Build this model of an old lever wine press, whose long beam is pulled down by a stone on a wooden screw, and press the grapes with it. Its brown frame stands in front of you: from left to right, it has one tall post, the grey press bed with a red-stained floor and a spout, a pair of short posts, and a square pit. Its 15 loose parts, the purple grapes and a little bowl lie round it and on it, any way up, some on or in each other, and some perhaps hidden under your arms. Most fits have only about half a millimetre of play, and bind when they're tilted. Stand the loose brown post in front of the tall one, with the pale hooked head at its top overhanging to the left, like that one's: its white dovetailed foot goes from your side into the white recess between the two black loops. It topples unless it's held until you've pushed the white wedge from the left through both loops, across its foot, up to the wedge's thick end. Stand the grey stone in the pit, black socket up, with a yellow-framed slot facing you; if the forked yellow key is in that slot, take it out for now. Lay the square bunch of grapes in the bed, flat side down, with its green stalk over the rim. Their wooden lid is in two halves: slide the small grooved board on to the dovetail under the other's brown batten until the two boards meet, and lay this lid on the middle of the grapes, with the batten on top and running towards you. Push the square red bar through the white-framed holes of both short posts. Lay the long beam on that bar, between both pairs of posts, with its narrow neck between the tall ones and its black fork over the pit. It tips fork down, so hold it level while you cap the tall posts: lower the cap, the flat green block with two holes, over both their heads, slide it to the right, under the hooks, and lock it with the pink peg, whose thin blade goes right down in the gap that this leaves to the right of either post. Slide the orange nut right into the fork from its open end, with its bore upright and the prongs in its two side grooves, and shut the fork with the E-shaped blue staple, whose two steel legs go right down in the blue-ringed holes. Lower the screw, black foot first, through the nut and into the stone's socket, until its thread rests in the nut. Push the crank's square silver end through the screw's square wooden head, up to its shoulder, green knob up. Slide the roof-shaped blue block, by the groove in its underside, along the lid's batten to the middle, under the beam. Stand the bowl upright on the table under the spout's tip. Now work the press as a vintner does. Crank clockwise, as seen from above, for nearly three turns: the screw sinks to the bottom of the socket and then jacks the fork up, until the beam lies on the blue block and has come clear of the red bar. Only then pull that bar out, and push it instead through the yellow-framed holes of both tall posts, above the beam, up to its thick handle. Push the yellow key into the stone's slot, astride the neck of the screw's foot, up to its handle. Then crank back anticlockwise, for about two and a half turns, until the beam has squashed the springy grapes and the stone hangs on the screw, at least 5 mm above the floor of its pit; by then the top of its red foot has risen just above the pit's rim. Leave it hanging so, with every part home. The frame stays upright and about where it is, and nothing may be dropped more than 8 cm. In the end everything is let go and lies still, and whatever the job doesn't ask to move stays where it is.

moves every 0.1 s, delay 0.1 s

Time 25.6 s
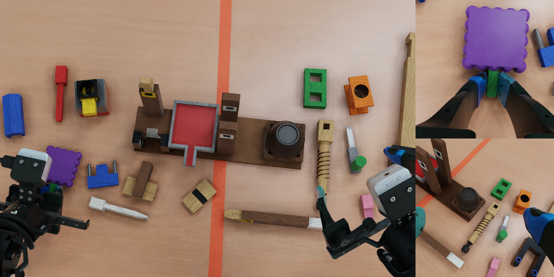C573 R549680292458544579585490551093e567642203 L438730298517582555598492481009e428651229

L499501500500500500493
L497496499500499501493
L496491498
L499484499
L499478502
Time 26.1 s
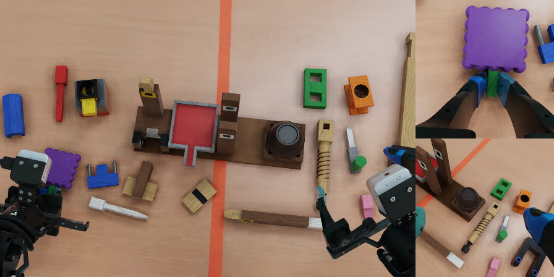C573 R549680292458544579585490551093e567642203 L437729297515583554598493482009e427650229

L501484504
L501492503
L501497501
L500497502
L500497502
